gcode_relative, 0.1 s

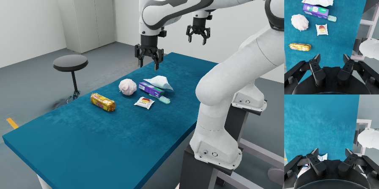R 320 -250 305, -2 -1 -100, -100 0 2, 85. L 336 240 311, 1 0 -100, -100 -10 -1, 72. Camera -198 980 712, 52 -68 -52, -79 -61 0

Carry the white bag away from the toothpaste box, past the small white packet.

T2 G91 G1 X2.5 Y-7.1 Z-4.1 A-0.1 B0.4 C1.9 S72.0
